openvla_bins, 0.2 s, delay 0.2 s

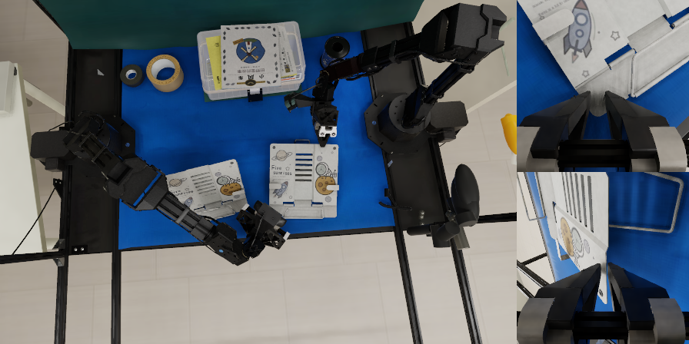R 191 -88 913, 0 82 57, 3 -57 82, 5. L 45 123 919, 43 -42 80, 82 56 -15, 12. Camera 941, 0 -21 -98

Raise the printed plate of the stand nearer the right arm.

128 132 112 143 127 127 0 128 128 127 128 128 128 52
